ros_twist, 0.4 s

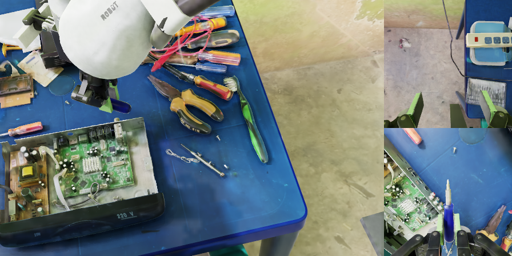R 368 -34 83, -1 3 -100, 79 -61 -2, 18. L 350 530 400, 47 -2 -88, 0 -100 3, 87. Camera -109 -53 709, 52 -14 -85, -27 -96 -1

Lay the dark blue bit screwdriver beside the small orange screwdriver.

right_twist: {linear: {x: 0.055, y: 0.138, z: 0.000}, angular: {x: 0.00, y: -0.01, z: 0.69}}
right_gripper: {position: 0.000}
left_twist: {linear: {x: 0.000, y: 0.000, z: 0.000}, angular: {x: 0.00, y: 0.00, z: 0.00}}
left_gripper: {position: 0.087}
